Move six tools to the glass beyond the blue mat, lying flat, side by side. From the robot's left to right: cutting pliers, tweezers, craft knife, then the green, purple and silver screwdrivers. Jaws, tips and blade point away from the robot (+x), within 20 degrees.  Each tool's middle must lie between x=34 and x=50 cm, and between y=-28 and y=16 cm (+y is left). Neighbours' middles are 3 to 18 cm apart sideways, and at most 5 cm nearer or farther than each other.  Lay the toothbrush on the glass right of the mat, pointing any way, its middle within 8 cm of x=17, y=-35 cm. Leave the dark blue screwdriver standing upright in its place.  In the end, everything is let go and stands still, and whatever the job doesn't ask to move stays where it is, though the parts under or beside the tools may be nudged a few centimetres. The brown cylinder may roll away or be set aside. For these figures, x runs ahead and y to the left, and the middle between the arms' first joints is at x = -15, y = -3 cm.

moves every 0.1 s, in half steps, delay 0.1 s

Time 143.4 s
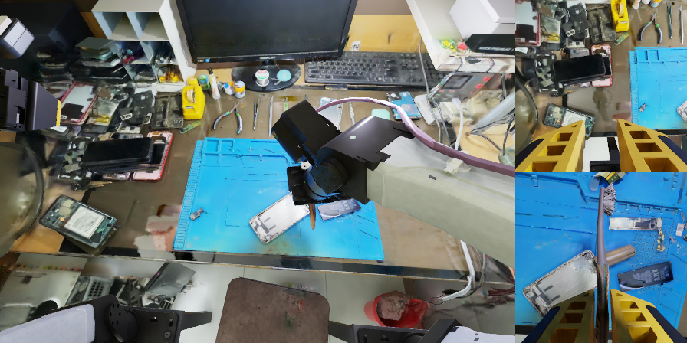C561 R527621303503595530599494509010 L423567308503588547600500495024

R550474518516496509500
R551480519516494509500
R571488516514494508500
R551480519515496506500
R547480523517494507500
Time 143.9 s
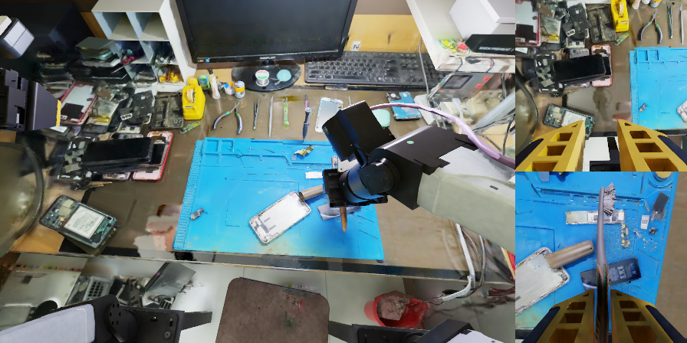C561 R542623302503596529600495506010 L423567308503588547600500495024

R551484523517492507500
R571492520515494506500
R552484521516494504500
R546484525516492504500
R554488527518492505500
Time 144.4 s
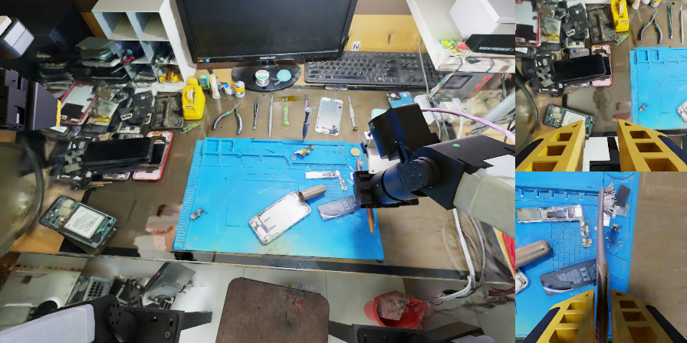C561 R555626303501596528600497507010 L423567308503588547600500495024

R572496528518494505500
R555490525517496502500
R546490528518492501500
R552494530517492502500
R571506529517494502500
